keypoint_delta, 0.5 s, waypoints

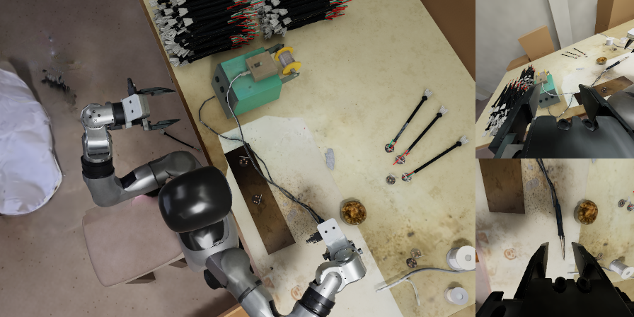R 253 1024 80, 9 95 30, 88 -22 42, 37. L -147 822 377, 92 29 28, 18 32 -93, 59. Camera 1153, 0 96 29, 100 0 0

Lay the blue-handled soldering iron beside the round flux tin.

R500500499494499502502497506 L500500500501501496499498504
